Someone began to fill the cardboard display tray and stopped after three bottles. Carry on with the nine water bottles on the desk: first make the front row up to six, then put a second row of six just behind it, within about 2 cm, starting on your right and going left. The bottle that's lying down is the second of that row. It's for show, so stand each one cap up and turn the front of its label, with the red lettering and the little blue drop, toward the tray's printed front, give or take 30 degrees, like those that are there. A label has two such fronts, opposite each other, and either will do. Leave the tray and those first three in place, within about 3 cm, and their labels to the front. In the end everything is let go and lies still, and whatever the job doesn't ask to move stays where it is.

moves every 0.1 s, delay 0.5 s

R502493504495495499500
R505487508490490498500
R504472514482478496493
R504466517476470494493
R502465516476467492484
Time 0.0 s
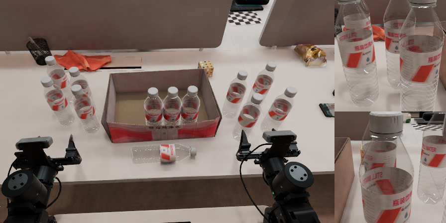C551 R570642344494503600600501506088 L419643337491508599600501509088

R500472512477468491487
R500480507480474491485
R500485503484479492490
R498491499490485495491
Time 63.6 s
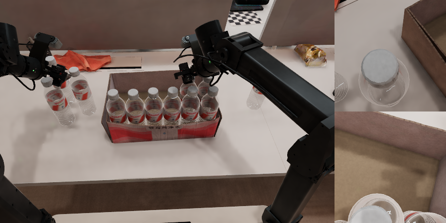C551 R522622386477576561594499535049 L417623384528572564591500459054

R575506512503532500500
R568507511503530499500
R562509510503527499500
R549508508502521499500
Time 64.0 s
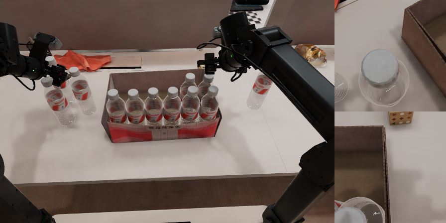C551 R546618388500574567600500501053 L417623384528572564591500459054

R539505506502517499500
R525503504502512499500
R516500502502508499500
R504498501501503500500
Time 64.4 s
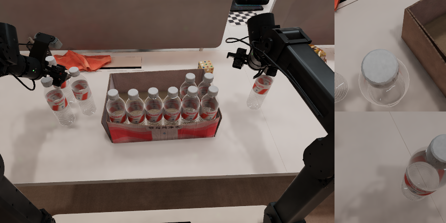C551 R574620392527572564592499461056 L417623384528572564591500459054

R497498499500499500500
R497498499
R498499498
R499499498
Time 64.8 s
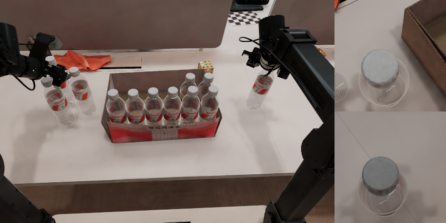C551 R587623394540571558583499444056 L417623384528572564591500459054

R499499498
R499499498
R500499498
R500499498
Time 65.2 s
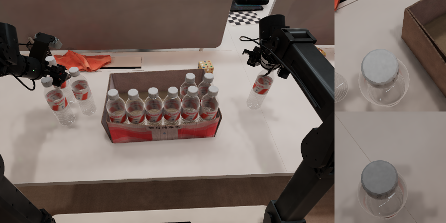C551 R587623395540571558583500444056 L417623384528572564591500459054

R500499498
R500499498
R500499498
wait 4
R505507506
R510513513
R513517521500500500494
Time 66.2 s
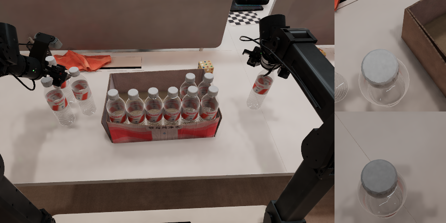C551 R587622395540571558583500444056 L417623384528572564591500459054

R515518524500500500494
R513512522501500500490
R510506518502500500493
R506502511502500500460
R502501506501500500460
R501500504501500500468
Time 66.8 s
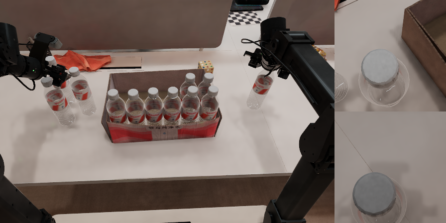C551 R590627399540571557583499444052 L417623384528572564591500459054

R501500504501500500468
R501499504501500500468
R503489505504501499490
R505480507507502498490
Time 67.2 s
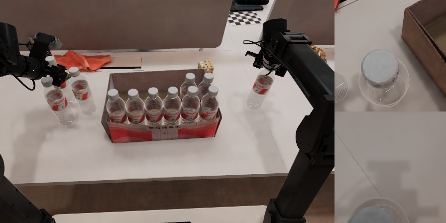C551 R593630403541571558583499444033 L417623384528572564591500459054

R506459507508502497490
R508438507510503497490
R507439507511503497490
R507455505509503497490
R506482503504503498490
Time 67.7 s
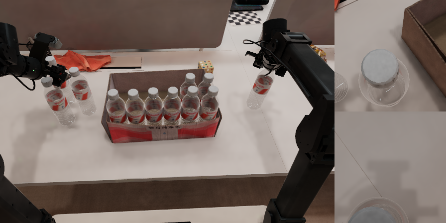C551 R593630403540571557583498444033 L417623384528572564591500459054

R506494503503503498490
R506491505505503498490
R506485507507502498490
R506483507508502498490
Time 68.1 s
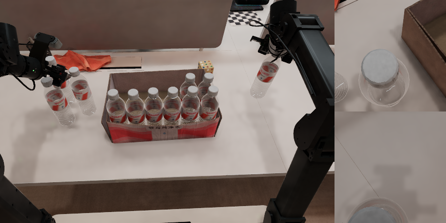C551 R594615405541568561583501444033 L417623384528572564591500459054

R506483507508503498490
R505482507508502498490
R505482507508502498490
R505482507508502498490
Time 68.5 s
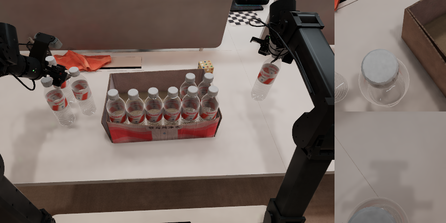C551 R594617404541570558582499443033 L417623384528572564591500459054

R505482507508502498490
R496477507509499498490
R486472507509495498490
R470461505509487499490
R458452502509482500490
R451446498509479499490
R448446496509478499490
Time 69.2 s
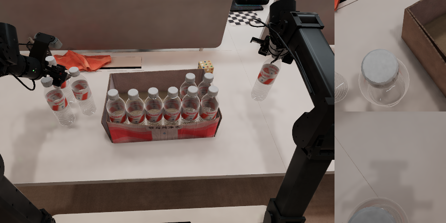C551 R594617404541570558583498444033 L417623384528572564591500459054

R448449495510478498490
R447452496511478498490
R443460498512479499490
R439465501514480501490
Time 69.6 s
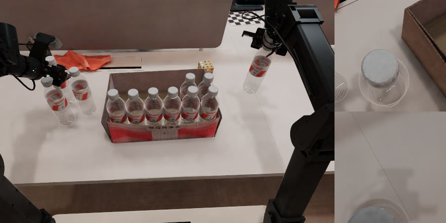C551 R581607405530567568591500459033 L417623384528572564591500459054

R435475504512482502490
R433478506512483503490
R433484508511484504490
R434490508510486504490
